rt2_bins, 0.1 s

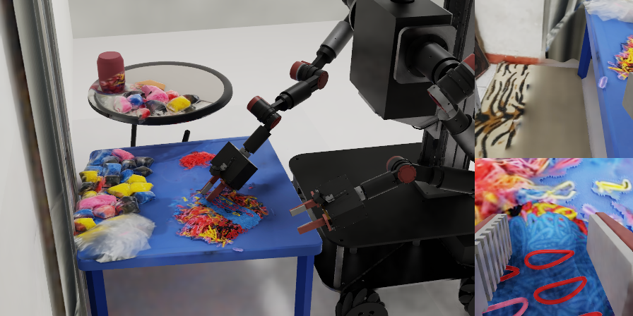R 573 67 32, 72 19 -67, 25 -97 -1, 37. L 390 397 141, 93 -1 -37, -1 -100 1, 70. Camera 810 1720 1118, -17 -85 -50, -98 19 0

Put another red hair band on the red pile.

0 127 128 126 128 128 128 129 128 128 128 128 128 128 0
